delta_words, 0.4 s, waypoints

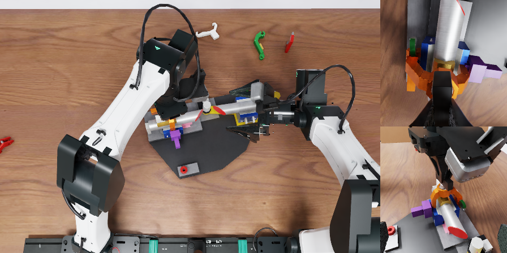R 106 716 284, -97 23 12, 13 2 99, 94. L -51 760 304, 0 100 -1, 37 -1 -93, 13. Camera 908, 0 95 32, 100 0 0

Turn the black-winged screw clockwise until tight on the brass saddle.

R right 0 open 1 L right 2 down 2 near 3 cw 53 close 13
